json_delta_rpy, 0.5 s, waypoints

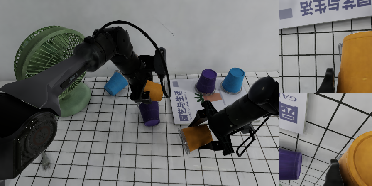R 308 -115 68, 8 48 -87, -95 -24 -22, 59. L 434 23 129, 19 -38 -91, -97 6 -22, 67. Camera 13 37 584, 67 2 -74, 0 -100 -3

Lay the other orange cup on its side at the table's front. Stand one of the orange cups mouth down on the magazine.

{"right": {"position": {"x": 124.7, "y": -12.2, "z": 17.1}, "rotation": {"roll": -31.4, "pitch": -13.9, "yaw": 18.8}, "grip": 0.43}, "left": {"position": {"x": -132.3, "y": -23.0, "z": -35.3}, "rotation": {"roll": 1.1, "pitch": 8.0, "yaw": 8.4}, "grip": 0.43}}
